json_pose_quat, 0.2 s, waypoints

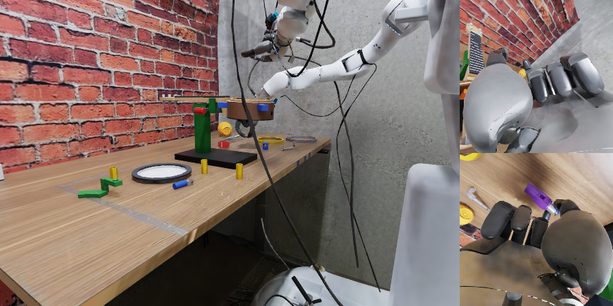R 582 -202 62, -8 -20 -98, -99 16 5, 11, tips -59 -153 225, -59 -173 225, -30 -140 134, -6 -137 139, 10 -146 127. L 462 20 377, 99 -1 11, -2 -100 5, 34, tips -61 149 218, -59 192 219, -28 153 120, -7 157 116, 12 161 110. Camera 28 820 242, 52 -83 -22, -85 -53 0
{"right": {"position": [0.582, -0.202, 0.062], "rotation": [0.094, 0.647, -0.755, 0.049], "gripper": 0.011, "thumb": [-0.059, -0.153, 0.225], "index": [-0.059, -0.173, 0.225], "middle": [-0.030, -0.140, 0.134], "ring": [-0.006, -0.137, 0.139], "little": [0.010, -0.146, 0.127]}, "left": {"position": [0.462, 0.020, 0.377], "rotation": [0.024, 0.667, 0.012, 0.744], "gripper": 0.034, "thumb": [-0.061, 0.149, 0.218], "index": [-0.059, 0.192, 0.219], "middle": [-0.028, 0.153, 0.120], "ring": [-0.007, 0.157, 0.116], "little": [0.012, 0.161, 0.110]}}

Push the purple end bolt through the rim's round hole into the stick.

{"right": {"position": [0.585, -0.185, 0.112], "rotation": [0.067, 0.643, -0.763, -0.019], "gripper": 0.000, "thumb": [-0.059, -0.152, 0.225], "index": [-0.058, -0.172, 0.225]}, "left": {"gripper": 0.036}}
